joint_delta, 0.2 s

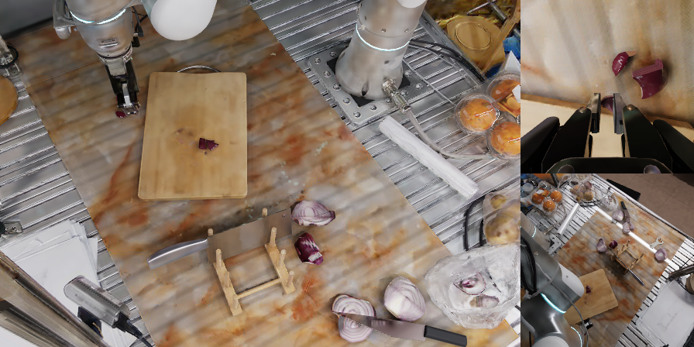R joints -4 -30 0 115 0 55 11, 549 -146 42, 0 0 -100, -27 -96 0, 14. Camera 642 543 999, -25 -38 -89, -88 48 4

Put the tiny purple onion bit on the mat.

R501486500502501515500486
